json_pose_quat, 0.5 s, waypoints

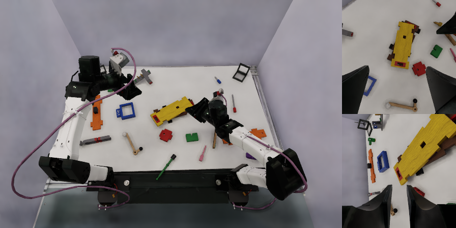R 310 -90 166, 77 48 -42, -4 -62 -78, 24. L 333 164 334, 56 -71 -43, -74 -66 14, 94. Camera -184 -1 961, 51 1 -86, 0 -100 -1
{"right": {"position": [0.310, -0.090, 0.166], "rotation": [0.387, -0.818, 0.202, -0.374], "gripper": 0.024}, "left": {"position": [0.333, 0.164, 0.334], "rotation": [0.272, 0.786, -0.310, 0.461], "gripper": 0.094}}

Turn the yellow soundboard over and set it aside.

{"right": {"position": [0.318, -0.063, 0.219], "rotation": [0.505, -0.754, 0.168, -0.384], "gripper": 0.025}, "left": {"position": [0.368, 0.132, 0.292], "rotation": [0.243, 0.812, -0.336, 0.411]}}
